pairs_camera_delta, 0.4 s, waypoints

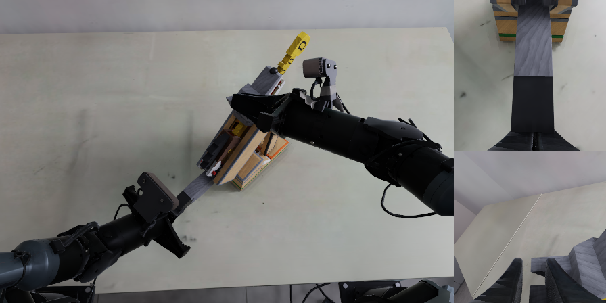R 27 -77 509, -86 -34 38, 46 -19 87, 18. L -96 115 658, 50 -14 86, 70 65 -30, 0. Camera 717, 2 -44 -90

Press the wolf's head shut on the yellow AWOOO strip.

R: position x=-1 y=+0 z=+0 rotation rx=+0.7 ry=-0.1 rz=+0.6 grip=-1 | L: position x=-4 y=+16 z=+26 rotation rx=-3.3 ry=-3.2 rz=+1.4
